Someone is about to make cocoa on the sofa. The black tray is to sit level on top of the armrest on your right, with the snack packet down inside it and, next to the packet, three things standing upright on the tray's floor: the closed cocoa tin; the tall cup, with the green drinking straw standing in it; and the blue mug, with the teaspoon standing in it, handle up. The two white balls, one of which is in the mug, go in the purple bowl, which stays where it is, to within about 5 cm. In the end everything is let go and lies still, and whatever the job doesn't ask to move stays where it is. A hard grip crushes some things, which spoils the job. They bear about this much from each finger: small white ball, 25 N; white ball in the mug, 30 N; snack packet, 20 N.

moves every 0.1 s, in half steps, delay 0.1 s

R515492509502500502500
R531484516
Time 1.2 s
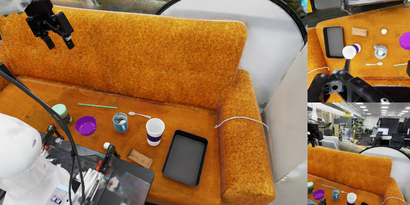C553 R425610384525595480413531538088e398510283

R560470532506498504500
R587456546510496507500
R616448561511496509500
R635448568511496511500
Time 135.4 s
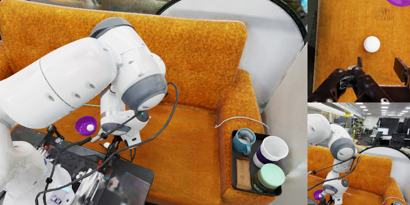C553 R444745374455588511525501597054e482581338

R476498500502492500500
R474496498502492500500
R472496496502492502500
R474496494500494502500
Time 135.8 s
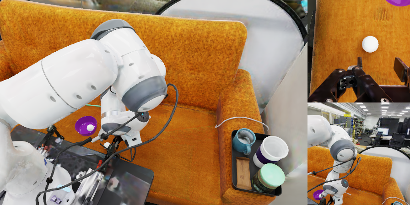C553 R444745375454588511525500597054e482582339

R481496491
R488496493
R496496494
R500496496
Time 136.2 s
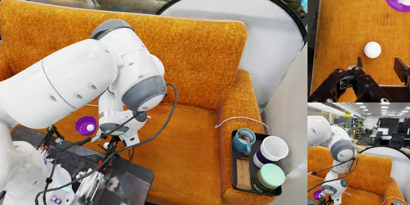C553 R441745374453588510522501598054e482583339

R504496498
R504496498
R504496498
R504496500
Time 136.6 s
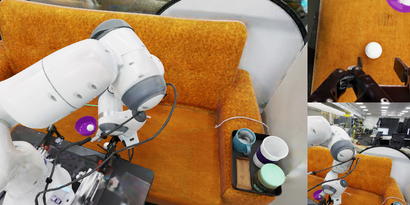C553 R441745374454588510522501597054e482583339

R504496500
R502496500
hold
hold
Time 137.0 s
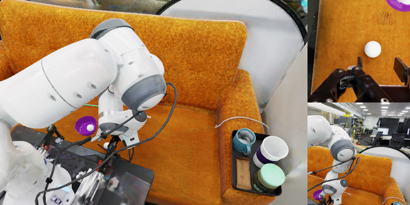C553 R442745374454588510523501597054e481582340

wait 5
R494510502
R490520503
R480538505
R471558506
R469572508
R473580512
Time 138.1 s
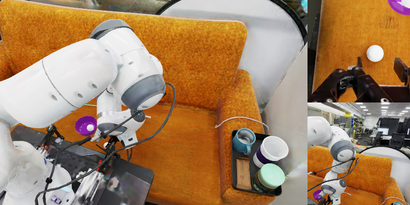C553 R439747373453588509521502598054e481584341

R483570513
R487564513
R491558511
R493554512
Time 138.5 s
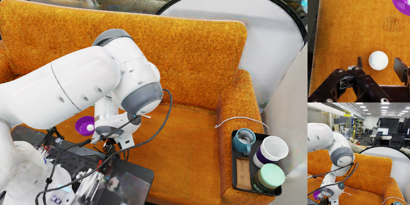C553 R434754374452588509522502598054e480592342

R495550510
R495548510
R495546510
R495544510
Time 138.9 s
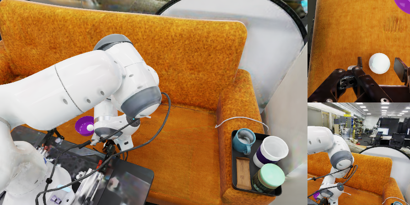C553 R433757374452587509522502598054e480595343

R495544510
R497538508
R499532508
R502528506
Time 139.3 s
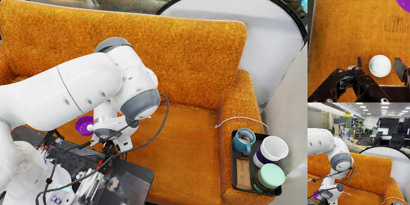C553 R432759375452587509522502598054e479598343

R504526506
R504524506
R502524506
R500522504502500496494
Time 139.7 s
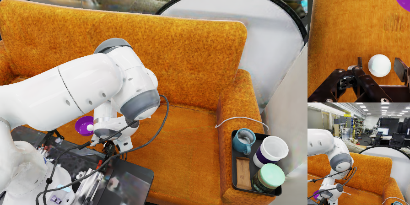C553 R433760375453588509522502597054e479599343

R500518504502500498494
R498510504502498498489
R500502504502500500494
R502496502500500500489
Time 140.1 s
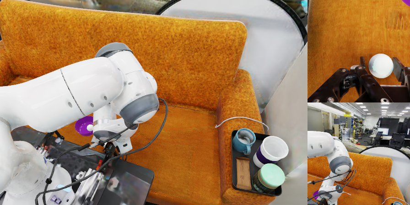C553 R432763375454588510522501598042e478602343

R502494502500500500494
R500494502500500500495
R500494502
R500494500
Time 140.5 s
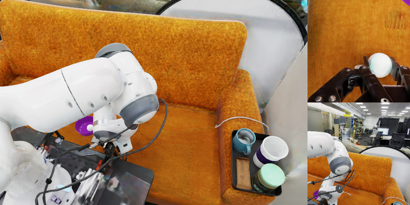C553 R433763376454588510522500598037e478602343

R500494498
R500494498
R500494498
R500494498
R500494498
R500494498
R498496496
R496496496
R498498496
R498498498
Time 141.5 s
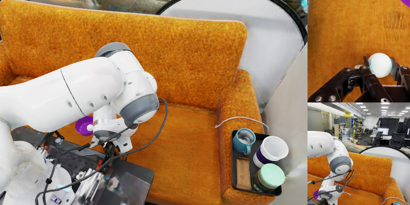C553 R432763376454588510522500598037e478601343

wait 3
R504488500
R506476498
R510452497
R512432497
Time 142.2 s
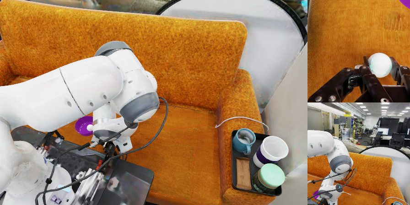C553 R433761376454588510521500598037e479599343

R512412501
R512400503
R492404525500494502500
R472414548500488502500
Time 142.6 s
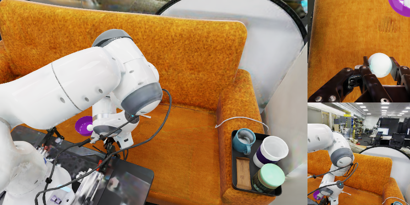C553 R435751376455589510521500598037e479590343

R436432578498480502500
R409448598496474500500
R380458605494468500500
R364462606496466500500
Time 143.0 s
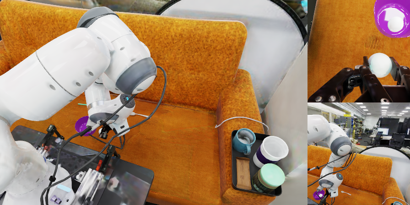C553 R424740388453588505509499600037e470579353

R365466594496468500500
R372470581498472500500
R396484555498478502500
R415496536498482502500
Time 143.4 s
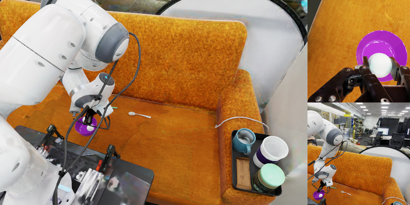C553 R403735400454589496492500600037e453574366

R448522522498490504500
R473542514498496504500
R493560512
R501572510
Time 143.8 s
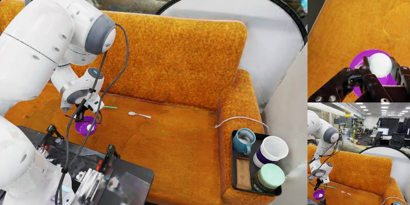C553 R396736402455589494487500599037e446575370

R501576510
R499574512
R497570512
R497570512
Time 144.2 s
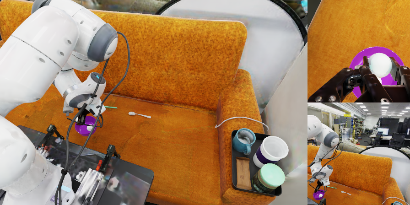C553 R396742401454589494490502599037e446581371

R499578512502494502500
R499586512504494502500
R499586510504494502500
R499584510502494502500
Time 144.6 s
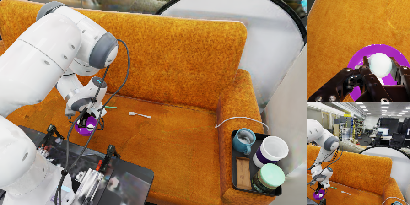C553 R396749402454588494490502599037e445588372

R499572510
R499562510
R499546510502494502500
R499536510502494502500
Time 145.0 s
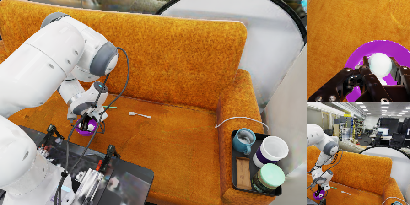C553 R396757402454588494490502599037e445595372

R501528508502494502500
R502524506502494502500
R502522504502494502500
R500522504502494502500
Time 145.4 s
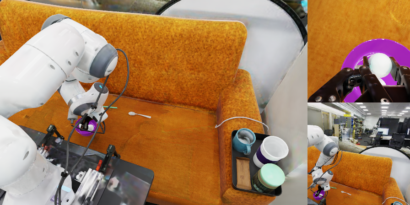C553 R396758402454588494489501599037e444597372

R500520502
R500516502
R498510502
R500504502
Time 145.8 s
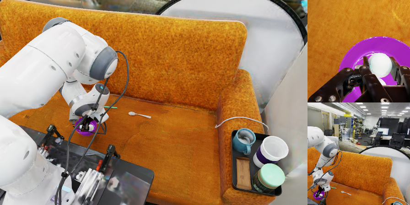C553 R396760403453588493487501599037e444598372

hold
R500496500
R500496500
R500496498
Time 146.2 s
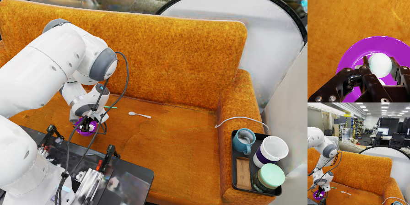C553 R396761403453588493487500599037e443599372

R500496498
R500496498
R500496498
R500496498
R500496498
R500496498
R500496498
R500496498
R500496498
R500496498
R500496498
R500496498500500500508
R500494498500500500508
R500496500500500500507
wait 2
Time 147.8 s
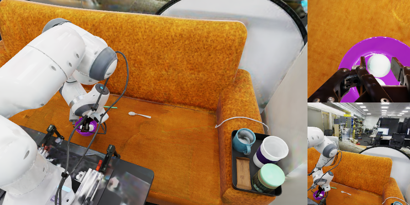C553 R396760403453588493487501599045e443598372

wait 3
R500488500
R500478500
R500456500
R500436502
R502420504
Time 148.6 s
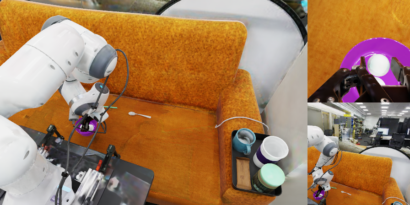C553 R396757403453588493485500599045e444595372

R504412506
R520420522498508500500
R534430535498512500500
R560452563498518500500
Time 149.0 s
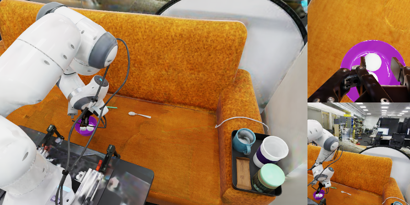C553 R399746406454589494486500599045e446586372

R580470580498520500500
R601486600498524502500
R614498617498526502500
R617504629500528502500
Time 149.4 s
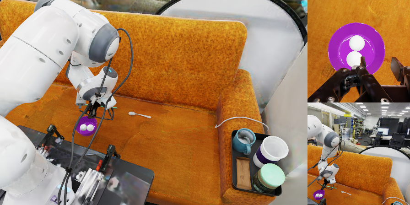C553 R413741417454589497495500600045e448581370

R616508635500528502500
R603520630500526502500
R593532623500524504500
R557560592500518502500
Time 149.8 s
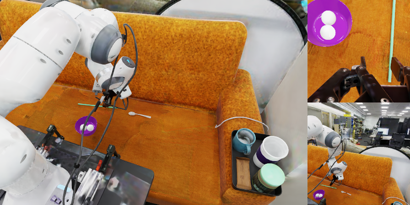C553 R429739432454589502506501600045e449583370

R525584566500512502500
R499592542500508500500
R486590529
R488568523
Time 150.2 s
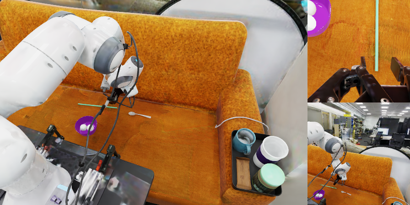C553 R434746439453588504511501599045e449593370

R494546524
R502530522
R505520520
R505518518
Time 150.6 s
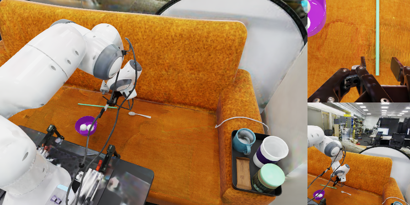C553 R433750440453588505511501599045e447598371

R501520514
R501518512
R501516510
R501508508
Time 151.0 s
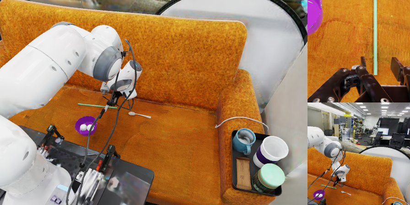C553 R433751441453588505512501599045e447599371

R502502504
R502498502
R502496500
R500496498
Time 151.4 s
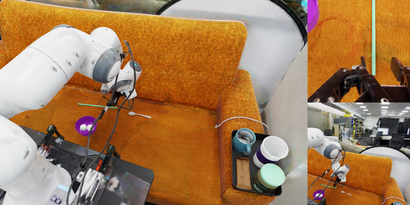C553 R433752443454588505513501599045e446601371

R500496496
R500496496
R500496496
R500496496
R498496496
R498496496
R498496496
R498496496
R498496496
R500496496
R500496498
R500496498
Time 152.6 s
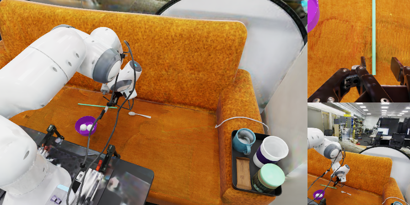C553 R433753442454588505513501599045e446601371

R500496500
R500496500
hold
hold
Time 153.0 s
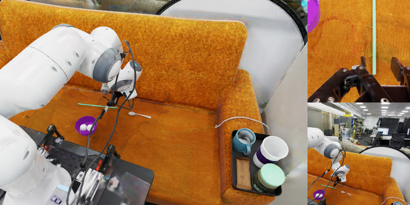C553 R433752442454588505513501599045e446601371

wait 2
R496506502
R494512504
R492514503
R490518505
R486524505
R485526507
R485530507
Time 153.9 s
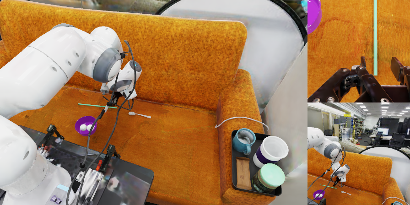C553 R432753441453588504512502599045e446601371

R485532511
R487532513
R489534517
R490536521
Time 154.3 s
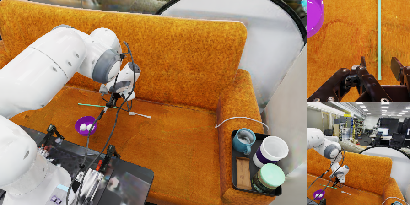C553 R430754440453588503512502599045e445602371

R492536522
R490536521
R490538521
R490536521
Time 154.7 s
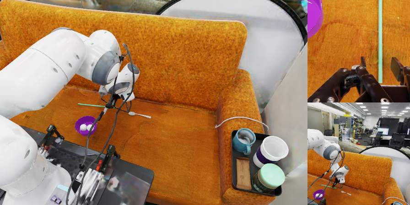C553 R429756440453588503511502599045e445604371

R490538521e470546502
R490538521e468546502
R492536522
R492538522
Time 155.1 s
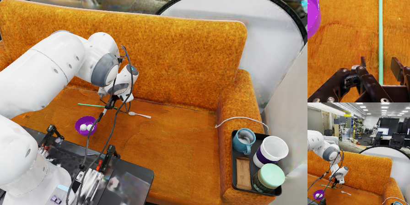C553 R427759441453588503512502599045e443606371

R493538520
R495536518
R497534516
R499534516
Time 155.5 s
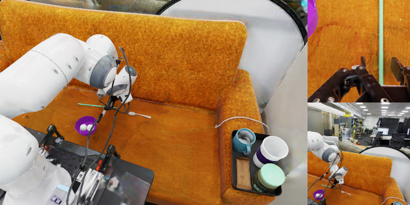C553 R426760441453588503511502599045e442609371

R501532518
R501530516
R501530516
R501530514
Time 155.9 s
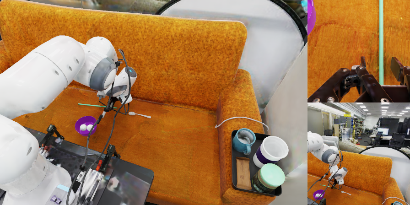C553 R426762441453588504511502599045e441610371

R501528514
R501528514
R501528514e468538500
R501528514e468538500
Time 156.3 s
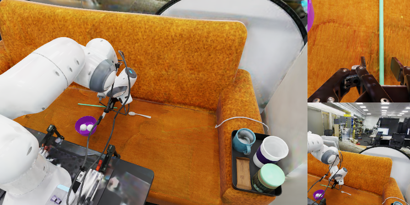C553 R426763441453588504512502599045e440612371

R499528514
R497528516
R497528514
R501528514
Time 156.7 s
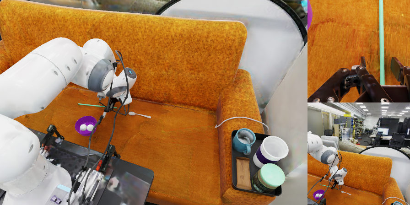C553 R426765441454588504513503599045e439613371

R501528512
R501528514
R499526514
R499524514
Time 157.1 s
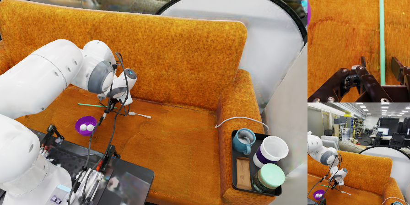C553 R426766441453588504513503599045e438615371

R499520512
R499520512
R499518512
R499518512
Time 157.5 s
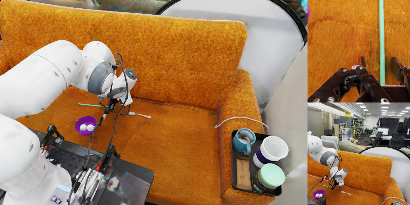C553 R426766442453588504513503599045e438616370

R500500500500500500500
hold
R500498500
hold
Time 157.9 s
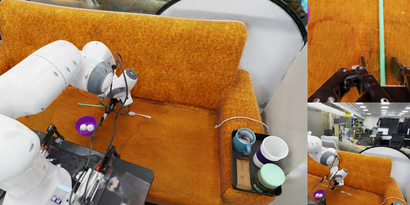C553 R426766442453588504514503599045e437616370

hold
R500498506504498498500
R497496512506496498500
R497496512506496496500
R497496512506498496460
R499496512506498498460
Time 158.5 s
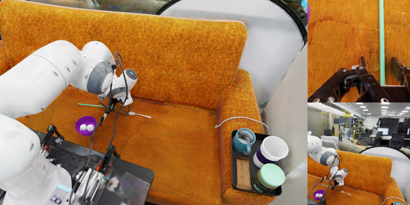C553 R426766442453588503512503599043e437616371

R503492510506500496460
R500500500500500500500
R500500500500500500510
R500500500500500500520
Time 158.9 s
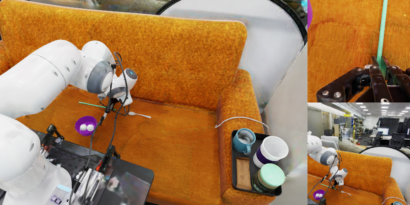C553 R425766441452588502512504599009e437615371

R502500502500500500525
R502500502500500500515
R502500502500500500506
R504500504
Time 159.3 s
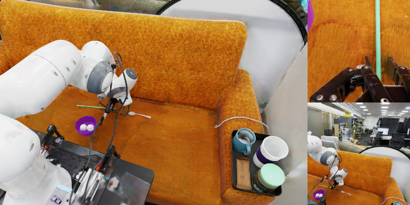C553 R425766441451587502511504599031e437616371

R504500504
R504496504502500498468
R504494504502500498468
R504494504502500498472
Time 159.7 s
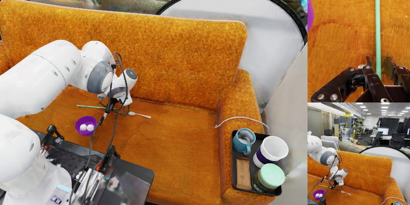C553 R425766440451587501511505599018e437616371

R506490504502502498482
R508490507502502498492
R508490507502502498494
R508490507502502498495
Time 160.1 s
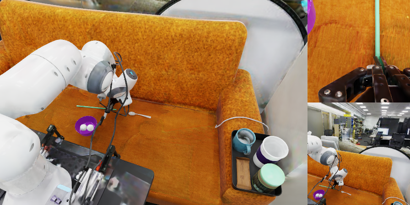C553 R424766440451587501511505599005e437615371

R508490507502502498495
R508490507
R508490507
R506490504
R504490502
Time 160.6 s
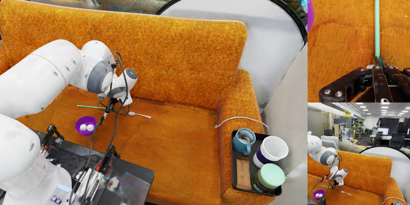C553 R425766441452588502512504599005e438615371

R502492500
R500494500
hold
hold
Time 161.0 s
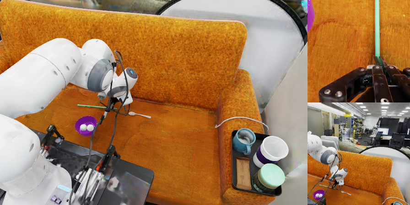C553 R426765441452588502512504599004e438614371

hold
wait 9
R500492502
R500480502
R500458500
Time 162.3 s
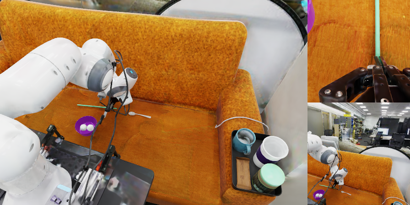C553 R425764441452587503512504599004e438613371

R500438496
R519416483500498496496
R538400471501496492496
R574392445501494484496
